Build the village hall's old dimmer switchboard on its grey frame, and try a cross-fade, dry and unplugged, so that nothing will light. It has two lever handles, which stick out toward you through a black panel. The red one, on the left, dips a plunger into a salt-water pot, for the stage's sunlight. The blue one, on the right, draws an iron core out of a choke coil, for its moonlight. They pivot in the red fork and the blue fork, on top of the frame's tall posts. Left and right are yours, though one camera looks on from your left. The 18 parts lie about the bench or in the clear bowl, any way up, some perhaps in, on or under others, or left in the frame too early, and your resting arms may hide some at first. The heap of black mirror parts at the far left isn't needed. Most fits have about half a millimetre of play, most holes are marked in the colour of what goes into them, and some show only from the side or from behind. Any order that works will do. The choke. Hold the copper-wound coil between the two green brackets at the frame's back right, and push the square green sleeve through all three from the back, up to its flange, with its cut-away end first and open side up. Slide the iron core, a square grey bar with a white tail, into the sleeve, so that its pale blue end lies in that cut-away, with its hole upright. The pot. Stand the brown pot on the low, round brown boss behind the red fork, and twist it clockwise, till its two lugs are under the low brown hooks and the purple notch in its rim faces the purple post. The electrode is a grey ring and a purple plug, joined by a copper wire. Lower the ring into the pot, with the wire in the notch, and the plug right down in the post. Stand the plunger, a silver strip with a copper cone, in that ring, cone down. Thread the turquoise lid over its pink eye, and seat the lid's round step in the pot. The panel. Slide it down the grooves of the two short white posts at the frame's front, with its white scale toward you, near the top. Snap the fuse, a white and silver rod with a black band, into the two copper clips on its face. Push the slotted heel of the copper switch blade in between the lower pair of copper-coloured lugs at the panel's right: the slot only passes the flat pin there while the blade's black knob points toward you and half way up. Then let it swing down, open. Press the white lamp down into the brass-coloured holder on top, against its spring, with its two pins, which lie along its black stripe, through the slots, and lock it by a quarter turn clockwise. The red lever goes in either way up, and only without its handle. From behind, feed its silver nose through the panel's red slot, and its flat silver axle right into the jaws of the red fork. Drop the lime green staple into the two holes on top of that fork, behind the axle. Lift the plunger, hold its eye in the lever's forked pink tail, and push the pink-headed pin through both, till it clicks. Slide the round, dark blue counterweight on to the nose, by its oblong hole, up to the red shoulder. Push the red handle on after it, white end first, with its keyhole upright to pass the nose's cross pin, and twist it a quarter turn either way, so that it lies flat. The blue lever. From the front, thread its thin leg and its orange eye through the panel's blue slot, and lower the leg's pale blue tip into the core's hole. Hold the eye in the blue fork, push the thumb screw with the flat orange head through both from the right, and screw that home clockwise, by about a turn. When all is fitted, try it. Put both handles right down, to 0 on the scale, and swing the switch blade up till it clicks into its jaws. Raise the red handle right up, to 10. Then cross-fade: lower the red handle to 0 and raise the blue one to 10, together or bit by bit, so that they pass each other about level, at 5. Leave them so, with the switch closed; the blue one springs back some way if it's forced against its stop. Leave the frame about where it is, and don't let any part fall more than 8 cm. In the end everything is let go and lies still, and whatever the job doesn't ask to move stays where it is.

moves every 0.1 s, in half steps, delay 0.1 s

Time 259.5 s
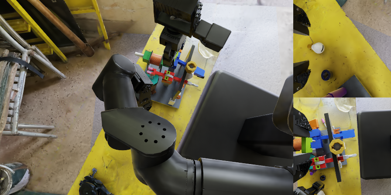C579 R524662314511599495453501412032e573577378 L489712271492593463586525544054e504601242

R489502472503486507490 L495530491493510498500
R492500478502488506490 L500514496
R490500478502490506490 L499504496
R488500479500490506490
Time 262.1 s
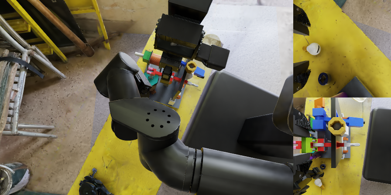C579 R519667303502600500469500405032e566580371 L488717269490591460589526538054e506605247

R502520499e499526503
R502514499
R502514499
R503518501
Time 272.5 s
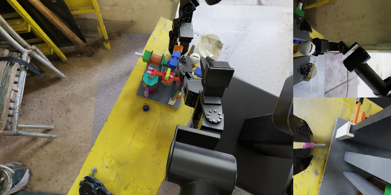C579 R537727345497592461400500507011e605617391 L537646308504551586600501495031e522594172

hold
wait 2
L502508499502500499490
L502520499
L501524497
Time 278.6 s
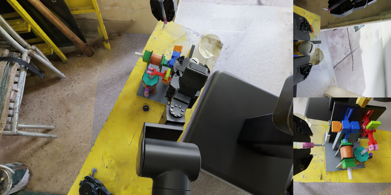C579 R519670353521586454413538531011e587597389 L538654308537550578591499458031e518597176

R497494493e496482500 L499512496498518501490
R497494497 L499512496496518500490
R499494492 L499512496496520500490
R498496494 L499512496496520501490
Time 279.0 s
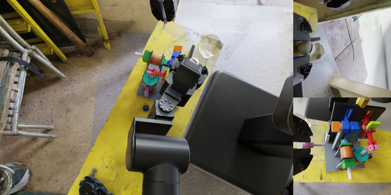C579 R519669353521586454413538531011e587595389 L538654308547550572584499446031e515597180

R499498496 L499512496498518501490
L497512497498518501490
L497512497496518501490
L499510498496518501490
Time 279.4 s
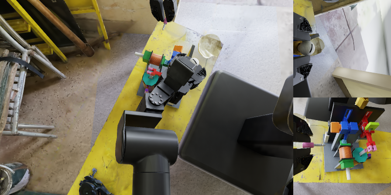C579 R519669352521586453412538530011e587595389 L539654308558550564574500433031e512597185

L499510496496518501490
L497512497498518501490
L497512497498520501490
Re498488501 L497510497496518500490
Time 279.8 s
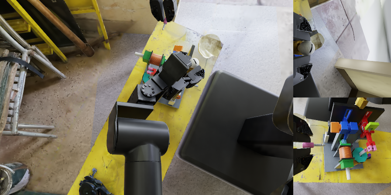C579 R519669352521586453412538530011e587595389 L539654307565550557566500425031e509598189

Re497486499 L497510499496518501490
L499512496496518501490
L499512496498520501490
L499510496498520501490
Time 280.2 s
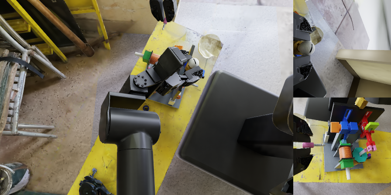C579 R519669352521586453412538530011e586593389 L539654307573550546553500415031e506599196

L497510499496518501490
L497512499496518501490
L497510497498520501490
L499510496498518501490
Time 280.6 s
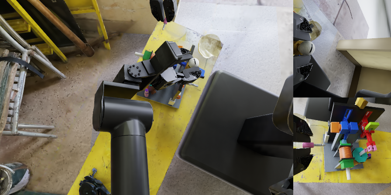C579 R519669352521586453412538530011e586593389 L539654307578550537543499410031e504599202

L499510498497518503490
L499510498497520503490
L497510497498520501490
L497510497498518501490
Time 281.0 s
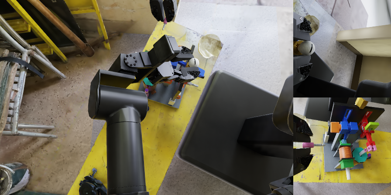C579 R519669352521586453412538530011e586593389 L539654307583551524528500404031e503601210

L497510499498518501490
L499510498497520503490
L499510498497520503490
L497510497498518501490
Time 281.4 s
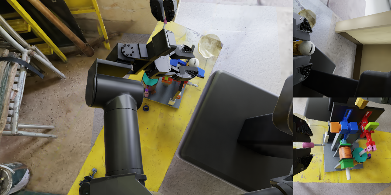C579 R519669352521586453412538530011e586593389 L539654307585551512515500401031e502602218

L497510497498518501490
L497510499498516501490
Re497488499 L499510498497514503490
Re497488499 L499510498497512503490
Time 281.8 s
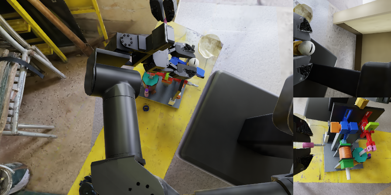C579 R519669352521586453412538530011e586593389 L539654307586550504504500400031e502603224

L497510497498514501490
L497510497498514501490e500490534
L499510496496512501490e499486532
L497510497497508503490
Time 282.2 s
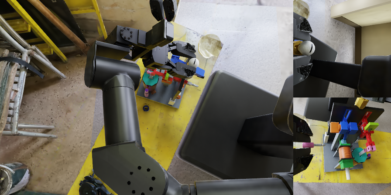C579 R519669352521586453412538530011e586592389 L539654306586550495494500400031e502603229

L497510497
L497510497
L499510498
L499510498
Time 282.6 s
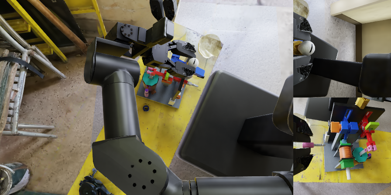C579 R519669352521586453412538530011e586592389 L539654306586551494492500400031e502602231

L499510496
L499510496
L499510498
L499510498
L499510496
L499510496
L499510496
L499510498
L499502498496500500490
L500496500495500498490
L500496500497500497518
L498498501498500501518
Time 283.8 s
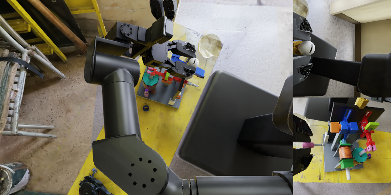C579 R519669352521586453412538530011e586592389 L539653306587549493492498400031e502602231

L500500500498500501516
L501500502500500500507
hold
hold
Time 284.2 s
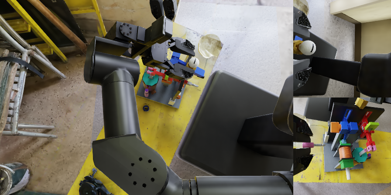C579 R519669352521586453412538530011e586592389 L539653306586550492492498400047e502601231

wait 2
L485480499500488500500
L470460499502476499500
L456470491503466497487e493468434
L458492486506464493487e499482428
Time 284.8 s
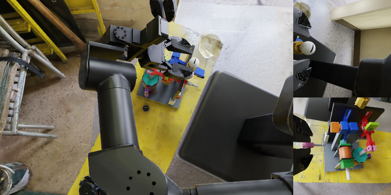C579 R519669352521586453412538530011e586592389 L534648307587548506507500400045e502599224

L459520477505464492490
L462530478507464491500
L464534479507464491500
L466534478507464491500
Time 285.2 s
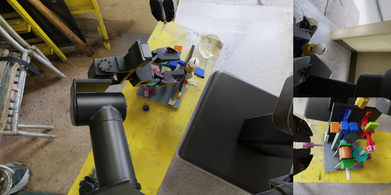C579 R519669352521586453412538530011e586592389 L527652304586543528529504405035e502599212

L464534479507464491500
L466536477507464491500
L466536478507464491500
L467536480507464489500
